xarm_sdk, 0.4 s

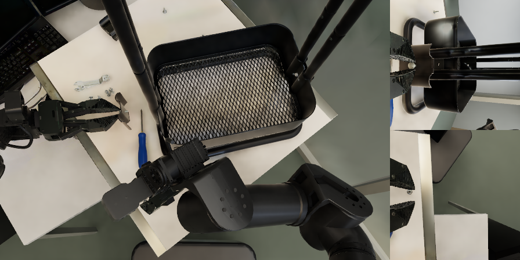R 281 121 66, -18 39 -90, 82 57 9, 20. L 478 190 93, 23 -95 -21, -97 -23 0, 12. Camera 226 -4 806, 29 1 -96, 2 -100 0
right.set_servo_cartesian([281.2, 120.6, 65.5, 174.6, -25.1, 127.4])
right.set_gripper_position(177)
left.set_servo_cartesian([477.5, 190.5, 93.4, -179.0, -77.9, -77.5])
left.set_gripper_position(105)

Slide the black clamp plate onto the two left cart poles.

right.set_servo_cartesian([283.5, 118.9, 57.1, 176.2, -25.2, 126.6])
right.set_gripper_position(172)
left.set_servo_cartesian([479.4, 190.7, 92.9, -178.1, -77.9, -78.5])
left.set_gripper_position(0)
